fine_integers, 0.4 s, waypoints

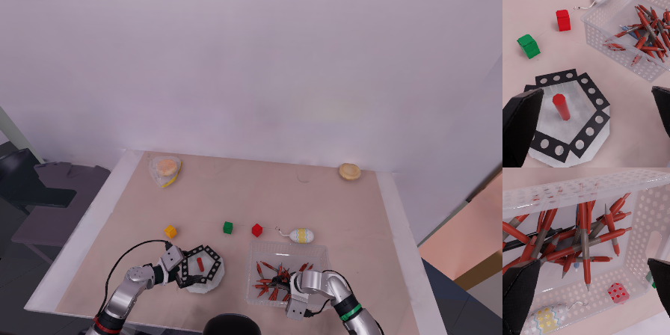R 267 -129 116, 22 33 -92, 7 93 35, 84. L 288 162 183, 51 -69 -51, -79 -61 4, 84. Camera -46 -31 991, 68 3 -73, 6 -100 1
26662,-12939,11632,1550,28814,5091,8380,28787,16161,18328,21544,-10342,11951,8380

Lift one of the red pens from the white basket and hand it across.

27120,-13042,12215,1665,28567,5185,8380,29019,16431,19037,21576,-10319,12257,8380
